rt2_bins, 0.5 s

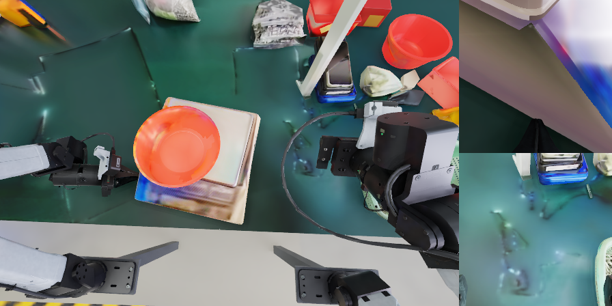R 310 -275 206, 68 -9 -73, -5 -100 8, 98. L 261 240 25, 11 -88 -47, -95 -23 20, 0. Camera 141 -40 617, 32 3 -95, 4 -100 -2

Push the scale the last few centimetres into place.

0 128 128 128 128 128 128 1 104 130 126 148 151 93 255
